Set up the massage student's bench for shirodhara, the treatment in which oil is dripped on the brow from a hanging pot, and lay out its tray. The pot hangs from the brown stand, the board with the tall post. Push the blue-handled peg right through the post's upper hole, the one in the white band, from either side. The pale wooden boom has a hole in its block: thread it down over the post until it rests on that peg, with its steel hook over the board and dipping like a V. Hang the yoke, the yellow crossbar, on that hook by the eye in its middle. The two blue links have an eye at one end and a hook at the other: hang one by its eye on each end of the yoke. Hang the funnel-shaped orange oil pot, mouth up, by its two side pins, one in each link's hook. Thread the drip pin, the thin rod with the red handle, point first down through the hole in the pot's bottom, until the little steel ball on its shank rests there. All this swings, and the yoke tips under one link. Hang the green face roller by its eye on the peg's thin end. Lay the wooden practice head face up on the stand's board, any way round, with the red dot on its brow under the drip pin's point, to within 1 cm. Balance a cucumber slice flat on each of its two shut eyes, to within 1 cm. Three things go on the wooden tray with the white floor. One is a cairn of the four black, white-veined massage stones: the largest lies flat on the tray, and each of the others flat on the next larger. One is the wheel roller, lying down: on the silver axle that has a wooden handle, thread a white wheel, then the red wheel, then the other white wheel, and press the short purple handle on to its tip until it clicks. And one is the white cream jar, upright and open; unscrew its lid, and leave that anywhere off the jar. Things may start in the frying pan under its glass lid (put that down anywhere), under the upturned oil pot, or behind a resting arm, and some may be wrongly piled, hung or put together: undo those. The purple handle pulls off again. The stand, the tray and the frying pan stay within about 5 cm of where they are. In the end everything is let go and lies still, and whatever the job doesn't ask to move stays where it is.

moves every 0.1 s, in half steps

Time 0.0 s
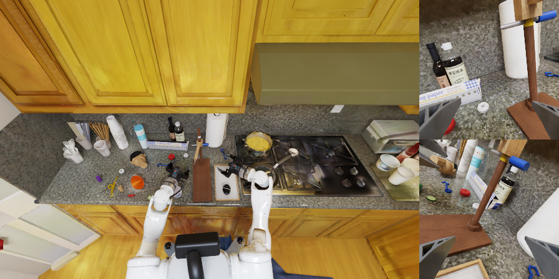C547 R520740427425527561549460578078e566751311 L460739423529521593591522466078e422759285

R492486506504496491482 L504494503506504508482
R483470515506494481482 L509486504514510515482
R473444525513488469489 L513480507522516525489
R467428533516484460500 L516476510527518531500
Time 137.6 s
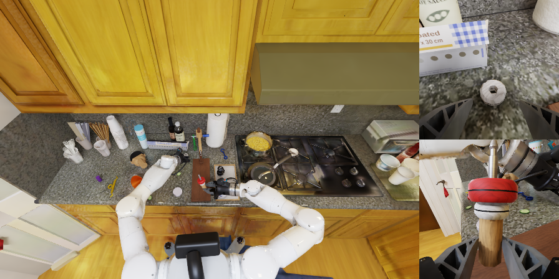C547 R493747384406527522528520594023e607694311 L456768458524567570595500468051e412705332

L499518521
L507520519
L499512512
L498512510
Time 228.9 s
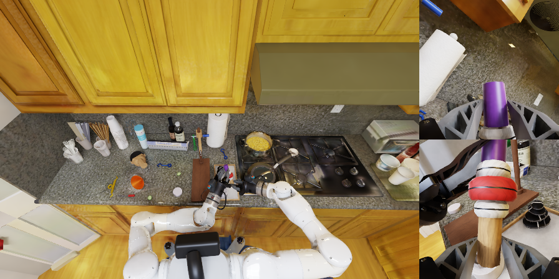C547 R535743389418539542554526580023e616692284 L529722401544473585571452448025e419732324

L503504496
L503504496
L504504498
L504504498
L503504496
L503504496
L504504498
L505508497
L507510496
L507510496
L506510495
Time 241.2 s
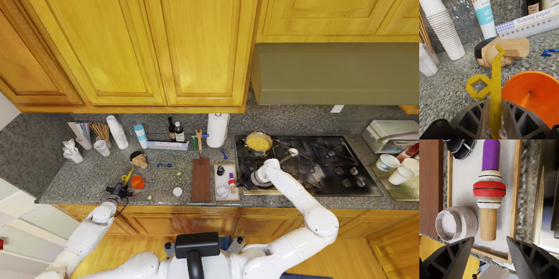C547 R547758387450586512587549504036e607674305 L375749395500543590593533485012e375682257

Re492480502 L630456498526530529490
Re492474502 L627456498525530530490
R503496501 L630454498525530530490
R499496503 L625452498526530529490
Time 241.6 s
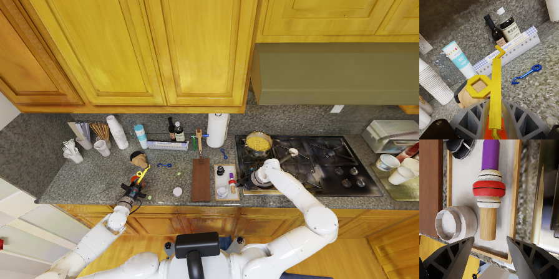C547 R547758387450586512587549504036e606671305 L400740395511527596578557475012e375681256

L630454498525530527490
L630454498525530527490
Re490478503 L628450499526530529490
Re488472504 L627448502526530529490
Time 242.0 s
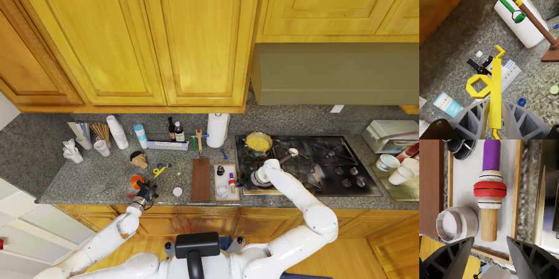C547 R547758387450586512587550503036e605670306 L425731395528514595558577472012e374685261

L627448502528530528490
R501496502 L626446500528530528490
L626446500526530529490
Re488478504 L626442500529530530490
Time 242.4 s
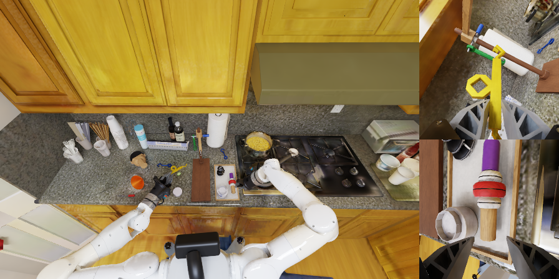C547 R547758387450586512587550504036e604667306 L451722395546505589533592478012e373693268

Re485472506 L623442499528528528490
L619446499525528527490
L608446500524526526490
L591450502523522522490
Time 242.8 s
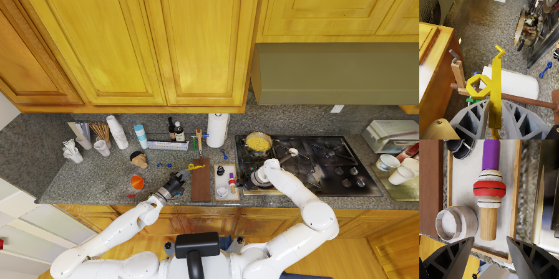C547 R547758387450586512587549504036e602664307 L474713394562502579511599490012e374702278

Re487478505 L571460502518516518490e513544543
Re483472506 L557468502515514512490e514540536
L539476502511510508490
L526484502508506507490
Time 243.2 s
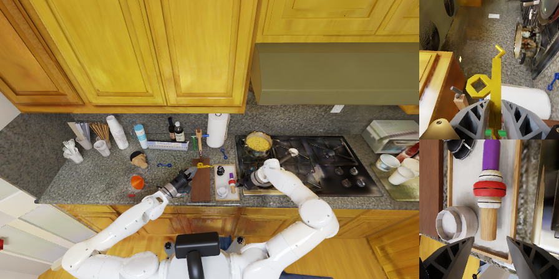C547 R547757387450586512587550504036e600661308 L485708394568501573501600498012e376708285

L513486503505504504490
Re492488502 L504492503
Re492488502 L499494503
L500494500
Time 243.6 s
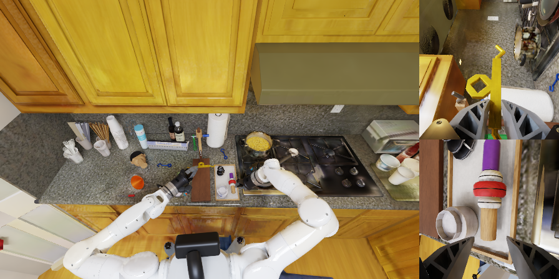C547 R547757387450586512587550504036e599660308 L486708395569501572499600499012e377708286

L500494500
L500494500
L500494500
L500494500
L500496500
hold
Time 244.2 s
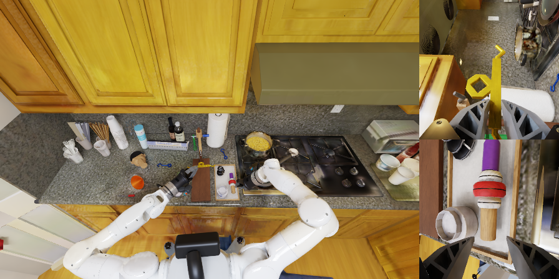C547 R547757387450586512587549504036e599660308 L486707395569501572500600499012e377708286

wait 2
L500482504
L501468506499498498490
L500456509
L501456506
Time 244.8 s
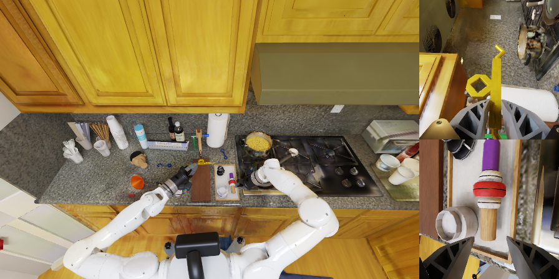C547 R547757387450586512587549504036e599660308 L486702396569501573500600498012e377708288

L499462512
L499472516
L499488521
L498496521
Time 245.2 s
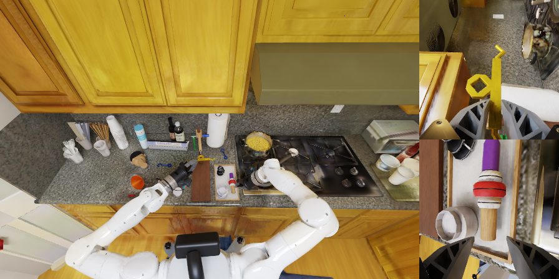C547 R547757387450586512587549504036e599660308 L486697399569501573501600499012e378708290

L496506522
L496510522
L498510514
L499508512
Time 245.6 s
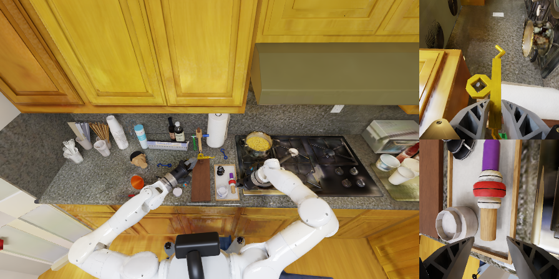C547 R547757387450586512587549504036e599660308 L486698402569500573501600499012e379709292

L499510512
L500512513
L499512512
L499512512
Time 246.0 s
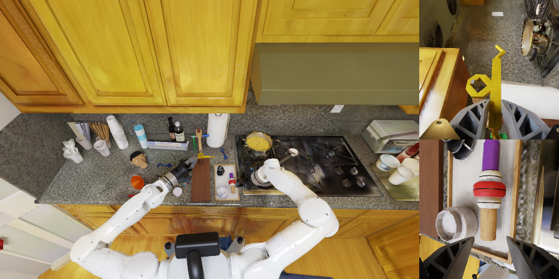C547 R547757387450586512587549504036e599660308 L486699404569501573500600499012e379710293

L498512510
L500508504500500500516
L501506502500500500516
L501506502500500500513
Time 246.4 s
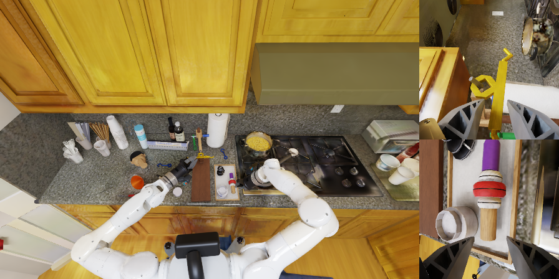C547 R547757387450586512587549504036e599660308 L485699405569500573501600499026e380710294

L501506502
L500508500
L500508500
L500508500
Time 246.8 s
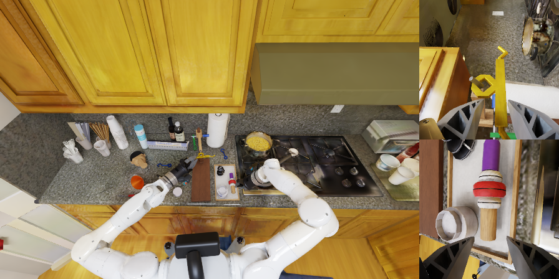C547 R547757387450586512587549504036e599660308 L485699405569500573501600500026e380711294

L500508500
L500508500
L500506500
hold
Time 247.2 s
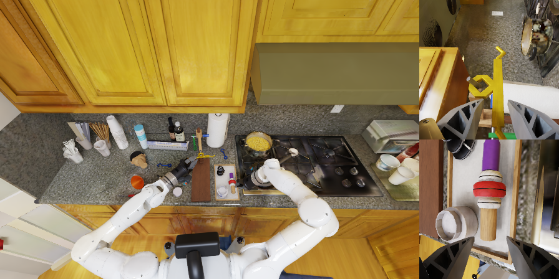C547 R547757387450586512587549504036e599660308 L486700405569500573501600499026e380711293

hold
hold
hold
R494486519505500497524 L485500483
R487474536512498492524 L469500466
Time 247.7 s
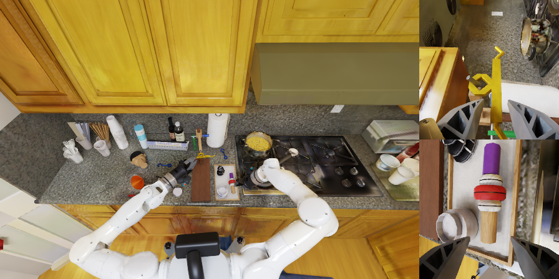C547 R547756390452586514588548505052e598658309 L483701403569500573500600499026e378709291

R477460568520496485514 L458500458495500494533
R471454587524494481500e441456535 L455500456492500488533
R469470606527494479500e431464549 L462502475484502474520
R472490611528494476500 L472506494477504460500
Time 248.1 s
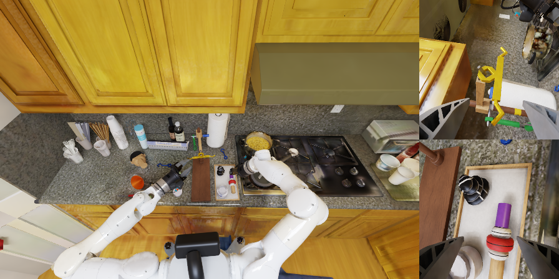C547 R542748409463588530593534516060e587652316 L476700396570496572515598490058e375703281

R476518611526494476500 L475510508471504452500
R478536610524494476500 L474514511468504451500
R483550603520496478500 L476514510468504451500
R485554598519496481500e454552564 L476514510467504449500
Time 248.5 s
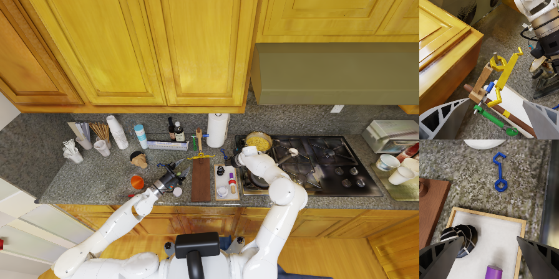C547 R538753433475586545596516523060e576656329 L471702398569487571548582469058e375704280

R486548586518496482500e463554555 L475518513467502449500
R487544574515496486500 L476522515466498452500
R488536560512496489500 L475530517463494454500
R489530548509498491500 L475534517461492455500
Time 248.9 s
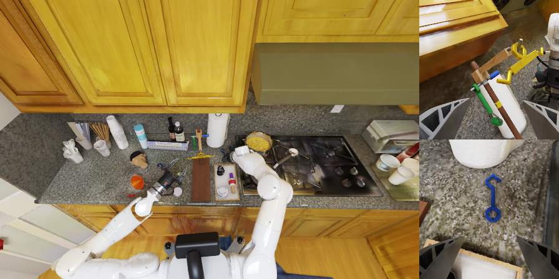C547 R536759448482582554596504526060e569665337 L465707402561483577573551453058e375706279

R492524533505498493500 L478538518458490458500
R494516523504498495500 L479540520457488461500
R497510511 L478542523458482466500
R496506502 L476544524457478468500
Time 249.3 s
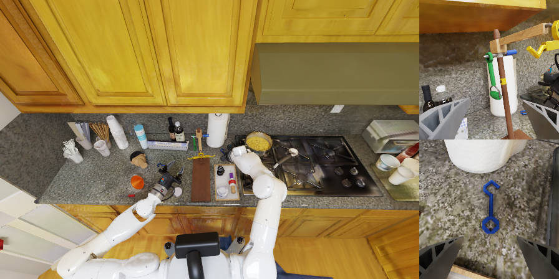C547 R536761452484581557596500527060e565668340 L459715406550492586586518452058e375707279

R497504499 L477546525457474473500
L476548528459470476500
L477546530460464484500e522552538
L475548531461462491500e533564555
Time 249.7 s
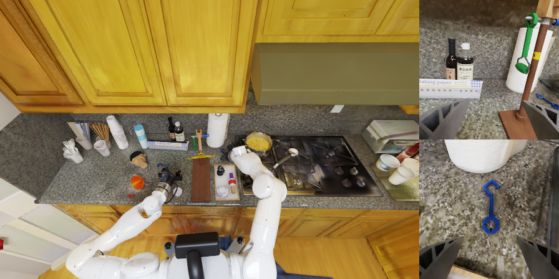C547 R536761452484581557596500527060e565668340 L452730412525519595597489477058e379715286

L474550533467458492500
L471556540469454496500
L475564544472452499500
L475570547475448499500
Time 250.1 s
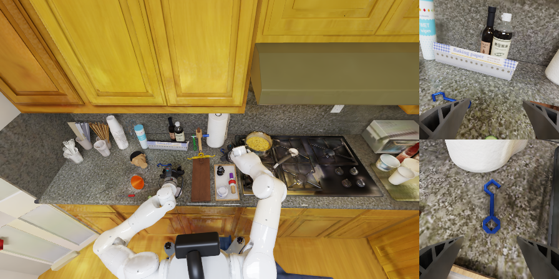C547 R535762452484581556596500527060e565668340 L445742420492539592598486515058e393728303

L475580547479446504500
L475584547483446506500
L475580542486452507500
L475570540486456507500e613520554
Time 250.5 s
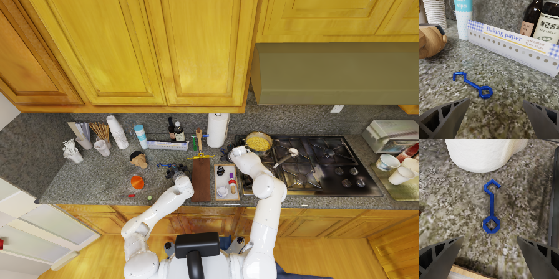C547 R535762452484581556596500527060e565668340 L439758429459548577586494550058e415735319

L478554532490464507500e600512541
L483548524491470505500
L482532518495478503500
L491520514496484502500
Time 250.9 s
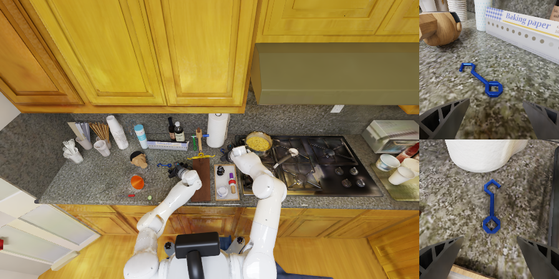C547 R535762452484581556596500527060e565668340 L436767433444550566575499566058e429736325

L495508507498492501500
Le513504500
Le507506496
L503504501
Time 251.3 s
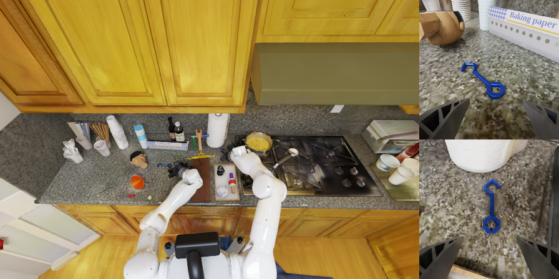C547 R535762452484581556596500527060e565668340 L436767434442550564574500567058e432736325

hold
hold
hold
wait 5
L489510513500500500484
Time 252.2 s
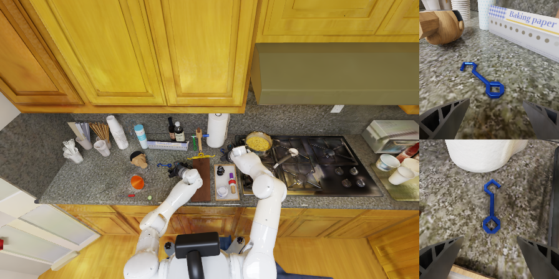C547 R535762452484581556596500527060e565668340 L436767434442550564574500567058e432736325

L478518523498500501484
L479512515499498503490
L483508515
L487512518
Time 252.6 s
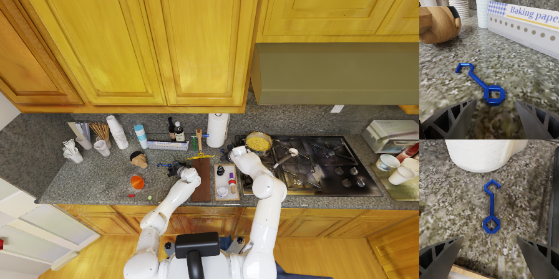C547 R535762452484581556596500527060e565668340 L432771438442550564574500567043e433735326

L481512516e510506497
L491506509e511510495
L493510504
L490508507
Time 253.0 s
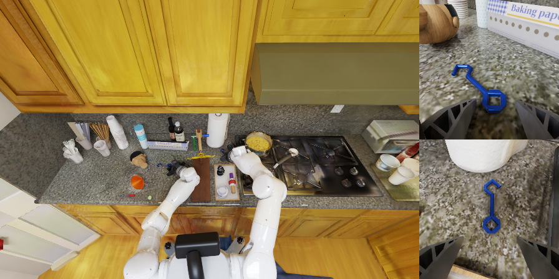C547 R535762452484581556596500527060e565668340 L430773440442550564574501567043e435735326

L488508508
L491504509
L491504509
L491506509
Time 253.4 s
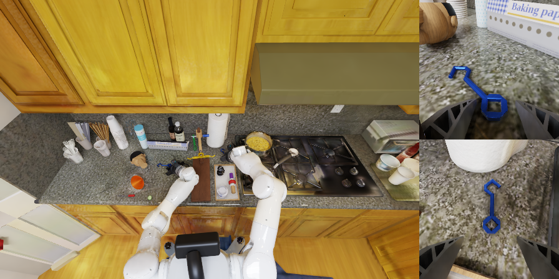C547 R535762452484581556596500527060e565668340 L428773442442550564574501567043e435735327

L493506504500500500460e508506498
L496504500500500500460e507508496
L499506498499498498471
L501506497499500498473
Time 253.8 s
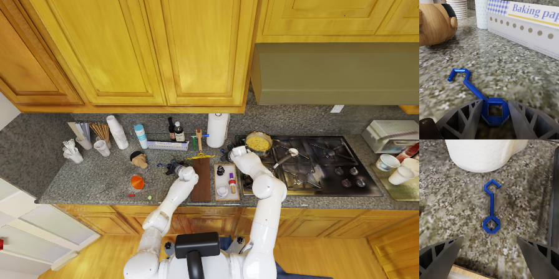C547 R535762452484581556596500527060e565668340 L428773443441549564574500567027e436735326

L501506497499500498473
L501506497499500498473
L499506498
L499506498
L499506498
L499506498
L499506498
L499506498
L499506498
L499506498
L483486498
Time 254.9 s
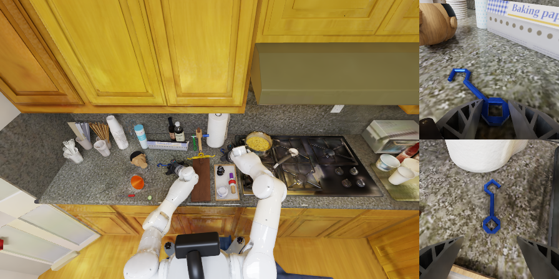C547 R535762452484581556596500527060e565668340 L428773443441549564574500567027e436736326

L470468498
L456452489505508513490
L461444482510518524490
L478450466512526537490
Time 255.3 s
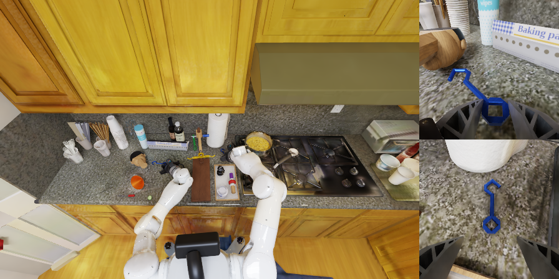C547 R535762452484581556596500527060e565668340 L420764440442541570579507561027e424738321

L499448462516534544490e426534430
L511452461515538546490e423526425
L508458455514536545490
L507450456515536546490
